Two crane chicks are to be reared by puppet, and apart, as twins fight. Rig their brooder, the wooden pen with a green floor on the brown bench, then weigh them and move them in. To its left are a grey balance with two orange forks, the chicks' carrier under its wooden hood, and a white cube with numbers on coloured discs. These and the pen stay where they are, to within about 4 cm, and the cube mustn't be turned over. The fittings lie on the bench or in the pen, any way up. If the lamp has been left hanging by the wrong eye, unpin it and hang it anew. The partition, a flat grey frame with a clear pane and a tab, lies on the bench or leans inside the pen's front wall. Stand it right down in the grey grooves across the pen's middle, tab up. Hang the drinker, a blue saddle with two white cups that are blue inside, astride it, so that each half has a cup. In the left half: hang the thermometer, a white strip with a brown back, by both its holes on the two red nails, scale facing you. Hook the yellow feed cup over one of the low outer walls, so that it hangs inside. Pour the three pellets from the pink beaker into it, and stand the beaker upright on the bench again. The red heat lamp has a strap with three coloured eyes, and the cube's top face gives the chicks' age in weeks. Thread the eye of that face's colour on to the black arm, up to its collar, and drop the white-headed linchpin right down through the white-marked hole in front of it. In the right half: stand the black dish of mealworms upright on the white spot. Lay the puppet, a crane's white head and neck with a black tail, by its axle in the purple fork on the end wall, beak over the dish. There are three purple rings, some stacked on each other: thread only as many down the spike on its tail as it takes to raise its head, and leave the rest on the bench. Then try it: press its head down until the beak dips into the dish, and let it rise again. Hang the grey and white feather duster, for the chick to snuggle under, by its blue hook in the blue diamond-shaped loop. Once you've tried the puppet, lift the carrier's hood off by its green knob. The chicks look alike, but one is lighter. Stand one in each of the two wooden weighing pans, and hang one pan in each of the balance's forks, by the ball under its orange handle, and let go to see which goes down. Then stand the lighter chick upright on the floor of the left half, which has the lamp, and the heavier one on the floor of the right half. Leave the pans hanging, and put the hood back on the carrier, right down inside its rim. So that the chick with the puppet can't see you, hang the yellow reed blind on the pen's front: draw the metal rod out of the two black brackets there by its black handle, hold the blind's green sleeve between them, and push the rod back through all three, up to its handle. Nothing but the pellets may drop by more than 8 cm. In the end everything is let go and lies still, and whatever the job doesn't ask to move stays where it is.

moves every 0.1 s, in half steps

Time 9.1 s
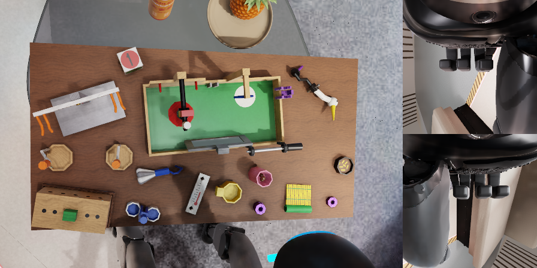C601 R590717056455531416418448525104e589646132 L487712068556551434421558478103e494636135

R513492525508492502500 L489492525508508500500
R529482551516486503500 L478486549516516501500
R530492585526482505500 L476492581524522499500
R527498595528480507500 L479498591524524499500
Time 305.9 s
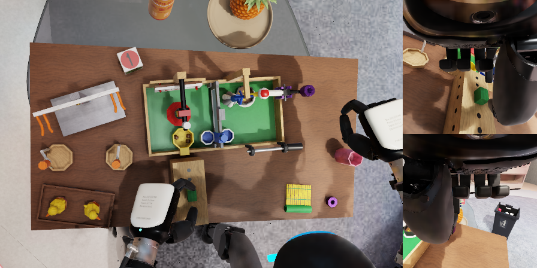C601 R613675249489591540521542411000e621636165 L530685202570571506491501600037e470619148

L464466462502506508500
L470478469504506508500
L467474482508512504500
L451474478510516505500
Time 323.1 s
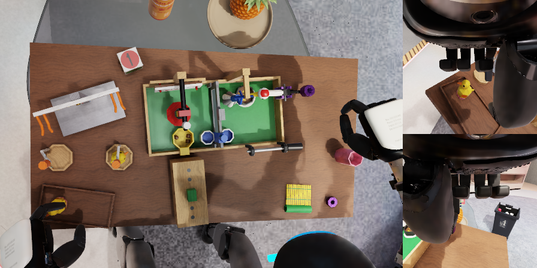C601 R613675249489591540521542411000e621636165 L464687196546583531437507577048e478612133

L427510488498486502505
L434524493500492508500
L446524493498494508500
L459528484496496508500
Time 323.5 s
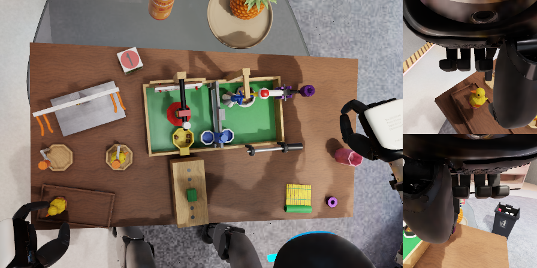C601 R613675249489591540521542411000e621636165 L456691196544584532435505576049e476617136

L463526486498498508500
L465526488501498510500
L471516485498496508500
L479512489498496504500
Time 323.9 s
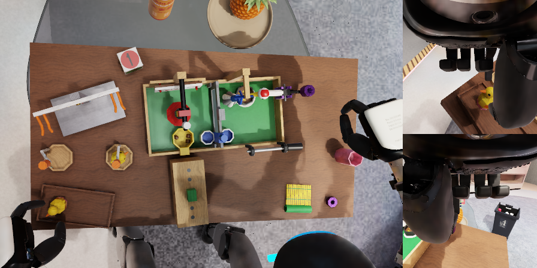C601 R613675249489591540521542411000e621636165 L453696196541586531436502577049e476621139

L486512495
L486512497500494502500
L486510495500494504500
L488510495500494502500
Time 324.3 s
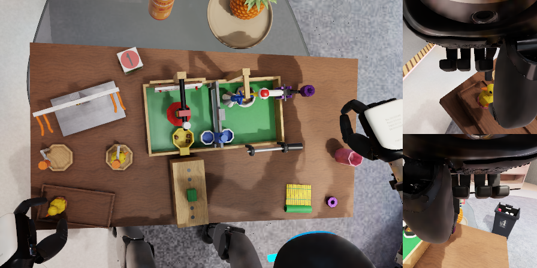C601 R613675249489591540521542411000e621636165 L454699196540586530437502578050e476623140

L486512495500494502500
L486510495500494502500
L488504491500494502500
L486498491500492500500
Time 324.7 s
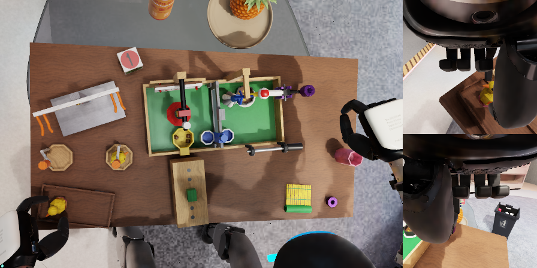C601 R613675249489591540521542411000e621636165 L454701197540587530437502578050e476625141

L486496493500492500500
L486496493500492500500
L486496493500492500500
L486494493500494500500
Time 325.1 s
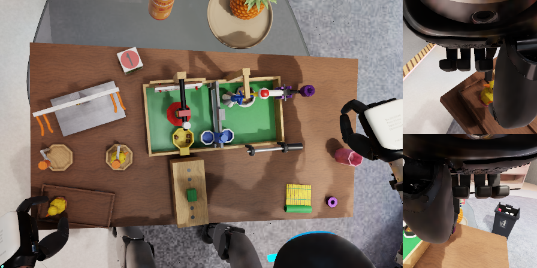C601 R613675249489591540521542411000e621636165 L453701196539587530437502577050e476625141

L488494495502494500500
L490496495
L494496500
L496496500
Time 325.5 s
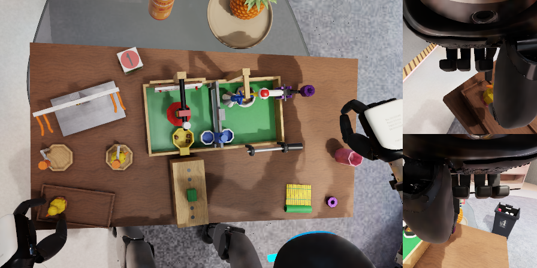C601 R613675249489591540521542411000e621636165 L452701196539587531435502576050e476625141

L496498500
L498498502
hold
hold
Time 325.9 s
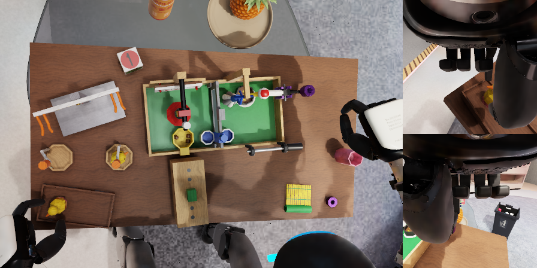C601 R613675249489591540521542411000e621636165 L452701195539587532435501576050e476625141

hold
L504508506
L508516508
L508520506
L510520494
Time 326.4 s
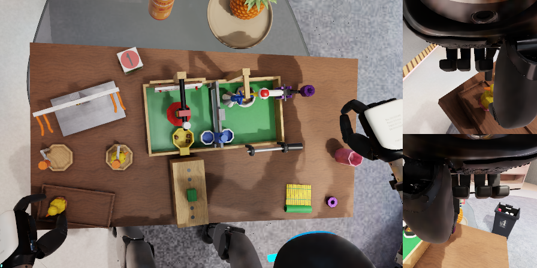C601 R613675249489591540521542411000e621636165 L453702198539586533435500576050e476626142

L508520494
L510522496
L512524497
L512524495
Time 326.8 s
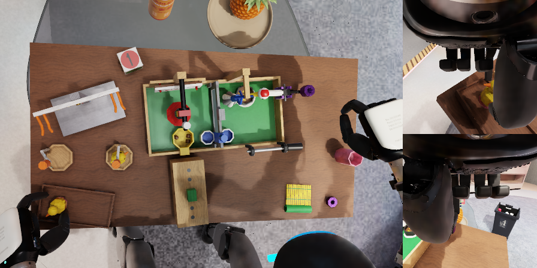C601 R613675249489591540521542411000e621636165 L453704199539586534435500576050e476628143

L510518494
L508514492
L506510492
L506510492496502500460
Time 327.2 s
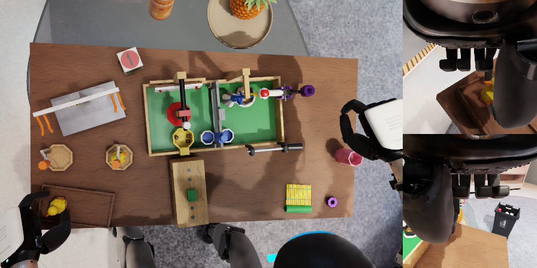C601 R613675249489591540521542411000e621636165 L454705199538586533435500576041e477628143

L506508494496502500460
L506508494496502500474
L508506496496502498475
L506506494496502498475
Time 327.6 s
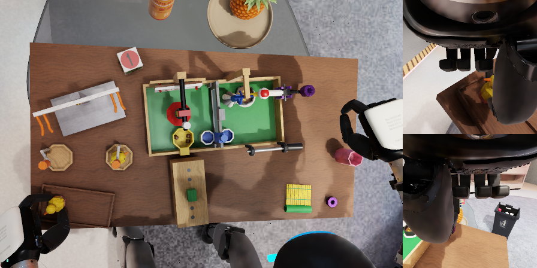C601 R613675249489591540521542411000e621636165 L454705199538586533435500576031e477628143

L506506494498502498475
L506506494
L506506496
L504504496
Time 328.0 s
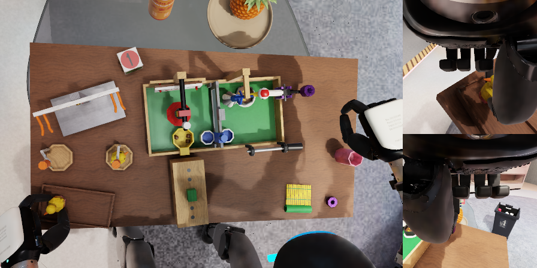C601 R613675249489591540521542411000e621636165 L454705199538586534435499576031e477628143

L504504496
L504504496
L504504496
L504504496
L504504496
L504504496
L504504496
L504504496
L504504496
L504504496
L504482496
L504460496
L500444506500496500490
L489432529508488502490
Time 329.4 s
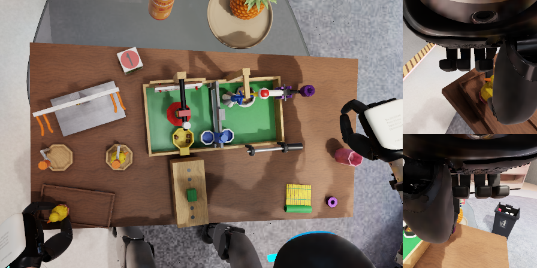C601 R613675249489591540521542411000e621636165 L456701195540587528435505576031e477623139

L492430548510478501490
L497432556508468500490
L499454566506460500490
L499478566504454502490
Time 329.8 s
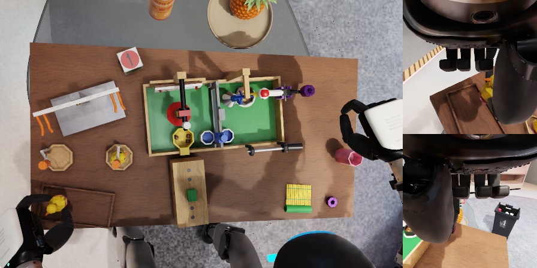C601 R613675249489591540521542411000e621636165 L457693203535586536423505563031e477620137

L499506562502454506490
L503520550500458506490
L502518532498470506490
L497514520498474508490
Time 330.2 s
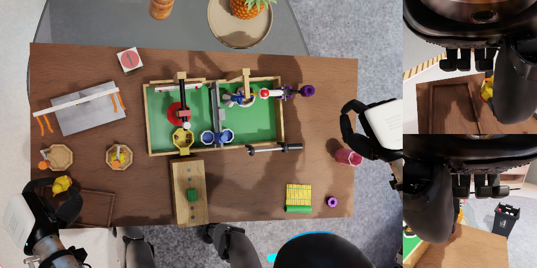C601 R613675249489591540521542411000e621636165 L459697212525587543410505544031e478629141

L499510522502478508490
L501510526504480506490
L499506524504484506490
L497498518504492506490
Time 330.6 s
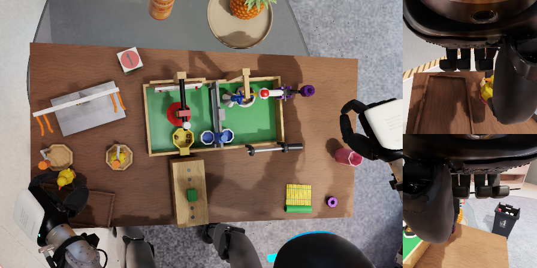C601 R613675249489591540521542411000e621636165 L460701215520587545406504533031e481635145

L493496516504494506490
L491494520504494508490
L491496524504492508490
L491494524504492506490
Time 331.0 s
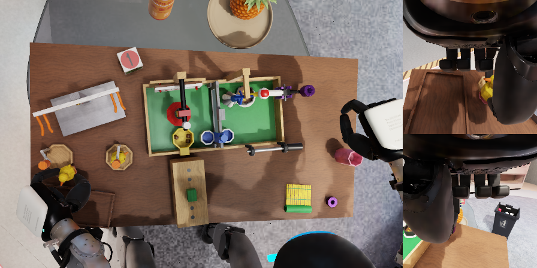C601 R613675249489591540521542411000e621636165 L461702217517587546405504529031e482638147

L489496521504492506490
L491492516506494506490
L491490512506498506490
L493486512506500506490
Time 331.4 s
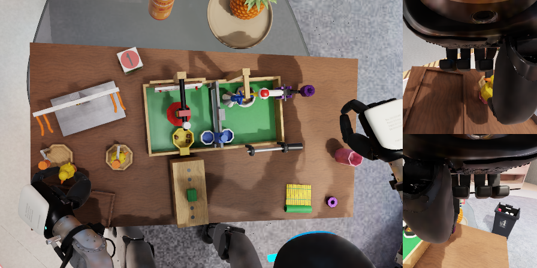C601 R613675249489591540521542411000e621636165 L460703218516587546404504526031e483639149

L493486514506500506490
L491484514506500506490
L493484514506502506490
L495486514504502506490
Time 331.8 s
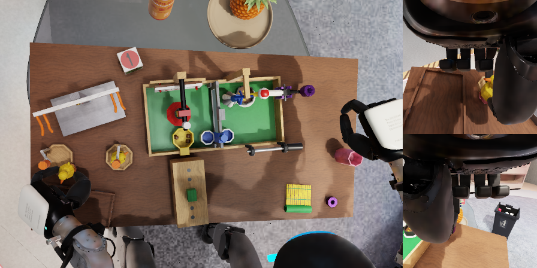C601 R613675249489591540521542411000e621636165 L460702218515587547404503526031e483639149

L493488512504502504490
L492494504
L496496504
L498498502
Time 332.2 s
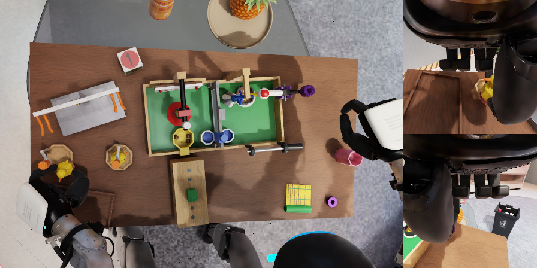C601 R613675249489591540521542411000e621636165 L460701219514586548404501527031e483639149

hold
hold
L491502510496496500490
L483504521494494500490
L477506519492492500490
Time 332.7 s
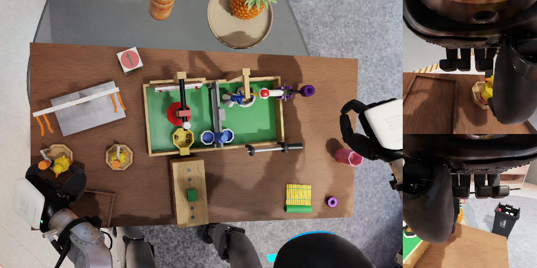C601 R613675249489591540521542411000e621636165 L457701222512587547403500526031e482640152

L481510513492492498490
L486510507492494496490
L490512504494496496490
L494514502496496498490
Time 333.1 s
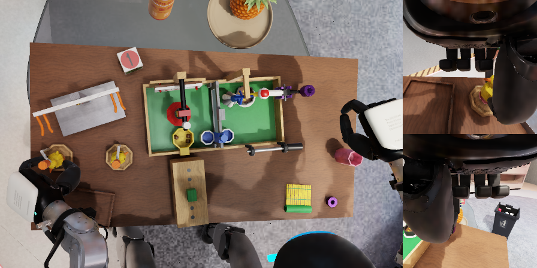C601 R613675249489591540521542411000e621636165 L454702224511589544403501523031e481641157

L496516504
L500518502
L504520500
L506518500
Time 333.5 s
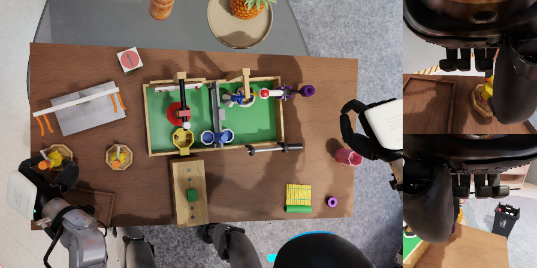C601 R613675249489591540521542411000e621636165 L454705225511589544402502521031e481642159

L506512502
L506506502
L506504502
L506504502
L506504502
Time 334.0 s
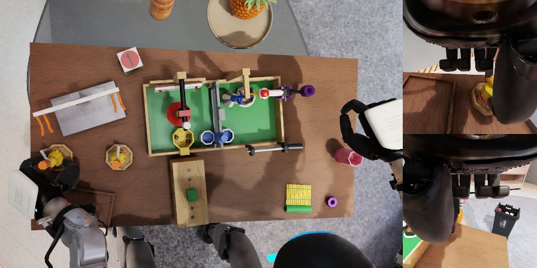C601 R613675249489591540521542411000e621636165 L454706225511589544402502521031e481642159

L504502500
hold
hold
L502502500498500498524
L502502500498500498524
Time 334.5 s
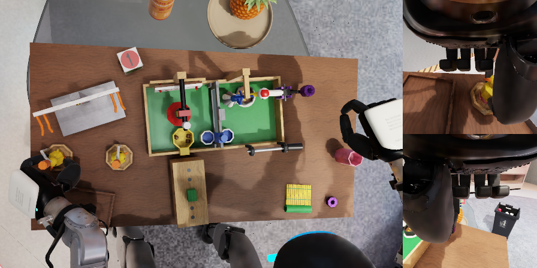C601 R613675249489591540521542411000e621636165 L454706225511589544402502522036e481642159

L502502498498500498515
L498500498498500500505
hold
hold
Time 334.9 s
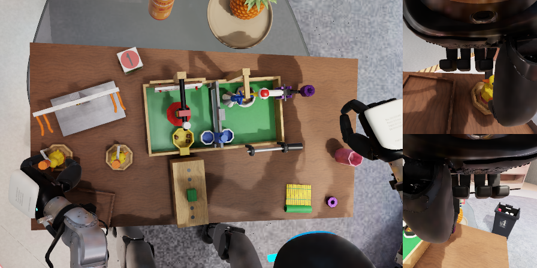C601 R613675249489591540521542411000e621636165 L454706225511589543402502522041e481642159

hold
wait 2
L493490484
L486480469
L482468465
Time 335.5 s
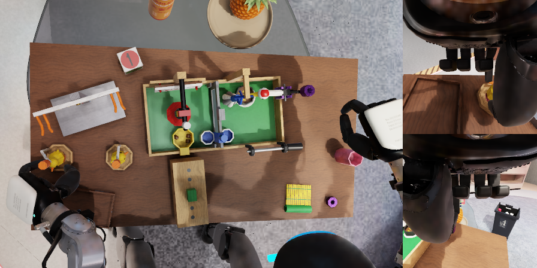C601 R613675249489591540521542411000e621636165 L453705221512590542402503522041e481640155

L478462467
L490472454514498499500
L499482438524494497500
L502484460524496499500
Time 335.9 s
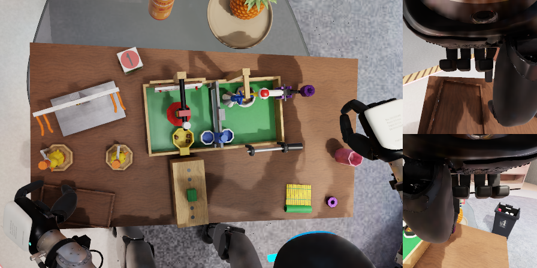C601 R613675249489591540521542411000e621636165 L453703209513587547402505519041e483636144

L494474466528496501500
L491474450530494498500
L495476442530494496500
L491464446532494492500
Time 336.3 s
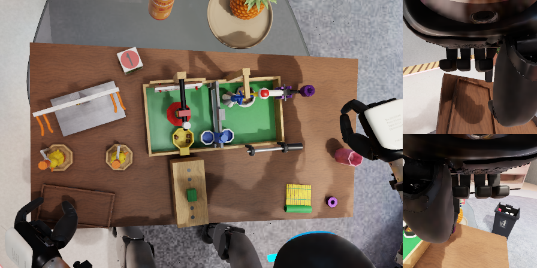C601 R613675249489591540521542411000e621636165 L453700200514578560402505517041e490631133

L491448448537492488500
L489426479539488486484
L489412513537484484484
L491406553532484492493
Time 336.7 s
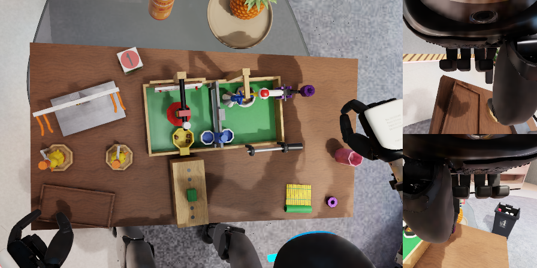C601 R613675249489591540521542411000e621636165 L453688199517563576401510513032e494627128

L494408574526480501500
L498424578520480509500
L502436576519480513500
L501464552511486511500
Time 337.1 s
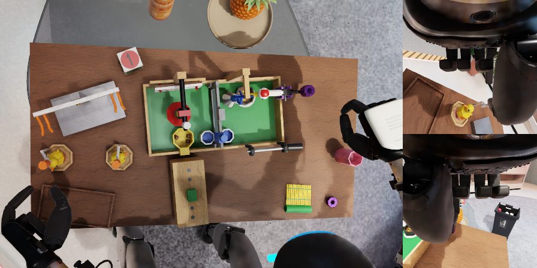C601 R613675249489591540521542411000e621636165 L453676214507552585400505505031e494630130

L499488528504492506500
L497504510498494504500
L494502508
L494502508
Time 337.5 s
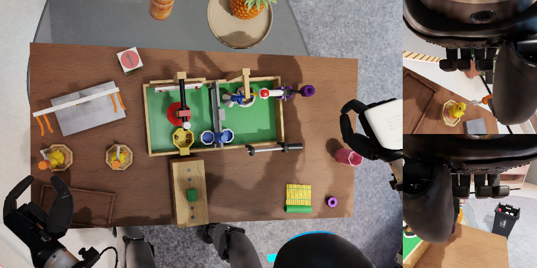C601 R613675249489591540521542411000e621636165 L454675218504551586400503502031e493634133

L496500508
L496500508500498504500
L496500506
L496500500
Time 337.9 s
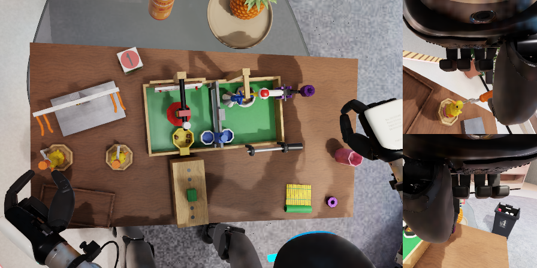C601 R613675249489591540521542411000e621636165 L454676221503550586400503502031e492635135

L494498496
L496498494
L496498494
L496498494
L496498494
L496498496
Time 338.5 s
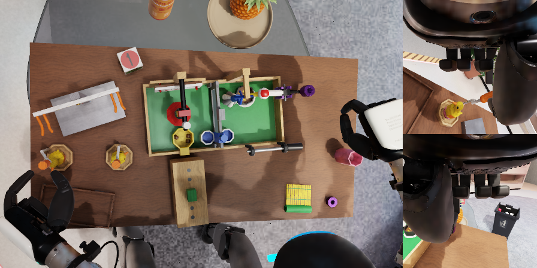C601 R613675249489591540521542411000e621636165 L454676221503551586400502502031e492635135

L498498496
L498498498
hold
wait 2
L501502510
